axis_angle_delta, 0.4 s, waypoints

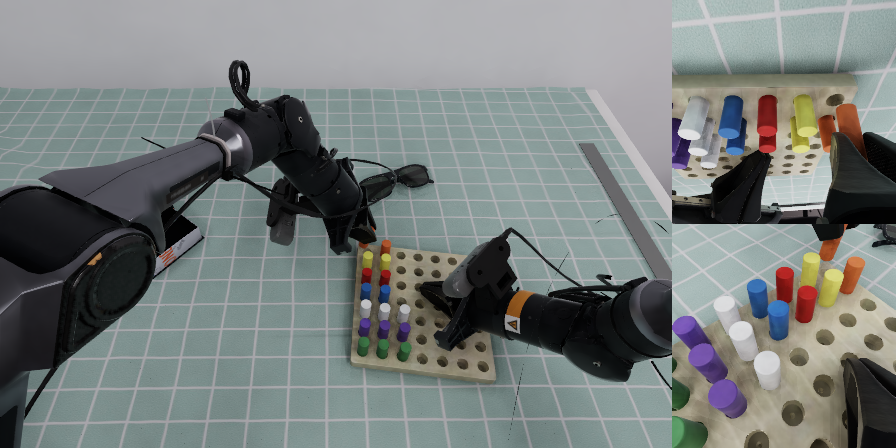R 331 -114 25, 58 60 -55, 71 -70 -1, 0. L 407 -25 64, 2 -50 -86, 100 -6 5, 12. Camera 25 32 554, 63 -2 -78, -2 -100 2

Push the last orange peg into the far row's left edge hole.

right position: -0.1 -0.1 -0.4; rotation: -0.66 0.74 0.15 1.6
left position: -0.1 -0.1 -0.2; rotation: -0.86 0.25 0.44 0.5; gripper: 0.0
